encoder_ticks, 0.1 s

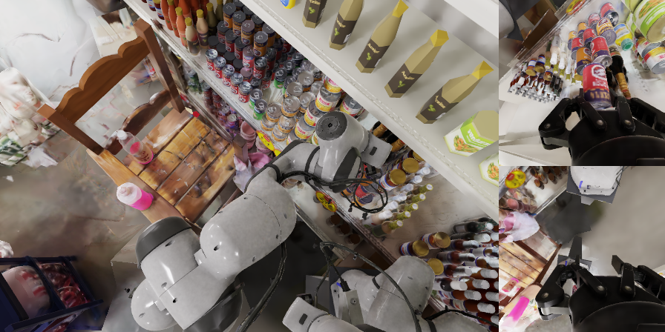R joints 60 -72 31 -158 32 92 -32, -68 -22 456, -2 9 -100, -98 -21 0, 72. L joints -39 -4 -8 -124 -37 148 55, 400 -223 484, 12 -59 -80, 98 21 -1, 56. Camera 72 133 1335, 30 2 -95, 8 -100 0
2729,1224,2401,253,2411,3100,1684,72,1599,1998,1952,632,1625,3733,2677,56

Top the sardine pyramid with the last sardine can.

2729,1224,2401,253,2411,3100,1684,71,1595,2062,1950,679,1618,3729,2679,16
